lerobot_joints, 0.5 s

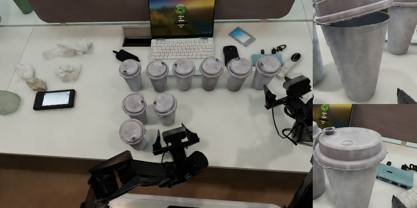R joints -16 120 52 63 -42 -2, 506 -338 101, 90 42 -10, 42 -91 -2, 87. L joints -63 117 51 26 -79 -39, 320 52 70, 94 31 -15, 32 -95 -2, 87. Camera -14 -17 930, 45 14 -88, 8 -99 -11
{"right_j1.pos": -15.9, "right_j2.pos": 120.3, "right_j3.pos": 51.5, "right_j4.pos": 63.4, "right_j5.pos": -41.9, "right_j6.pos": -2.5, "right_grip.pos": 99, "left_j1.pos": -63.2, "left_j2.pos": 116.5, "left_j3.pos": 50.7, "left_j4.pos": 25.7, "left_j5.pos": -78.5, "left_j6.pos": -38.9, "left_grip.pos": 99}

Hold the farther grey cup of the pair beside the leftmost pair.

{"right_j1.pos": -13.1, "right_j2.pos": 114.2, "right_j3.pos": 45.9, "right_j4.pos": 60.1, "right_j5.pos": -39.6, "right_j6.pos": -4.2, "right_grip.pos": 57, "left_j1.pos": -59.3, "left_j2.pos": 122.7, "left_j3.pos": 50.4, "left_j4.pos": 49.4, "left_j5.pos": -78.1, "left_j6.pos": -21.4, "left_grip.pos": 100}
